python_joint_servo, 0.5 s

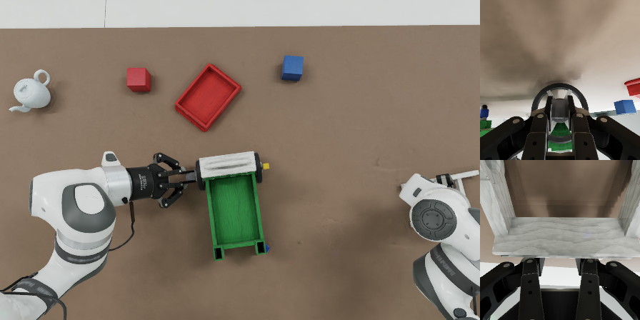R joints -23 -4 20 -148 -58 136 -56, 441 -538 40, 8 -62 -78, 99 15 -2, 42. L joints 24 12 -46 -134 -75 144 -46, 509 131 44, 14 -76 -64, 99 12 8, 21. Camera 454 0 873, 12 0 -99, -1 -100 0
right.servo_j([-0.399, -0.076, 0.341, -2.581, -1.010, 2.372, -0.976])
right.gripper.move(0.042)
left.servo_j([0.417, 0.203, -0.806, -2.341, -1.318, 2.505, -0.809])
left.gripper.move(0.021)

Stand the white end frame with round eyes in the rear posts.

right.servo_j([-0.420, -0.060, 0.340, -2.579, -1.072, 2.398, -0.933])
right.gripper.move(0.038)
left.gripper.move(0.000)
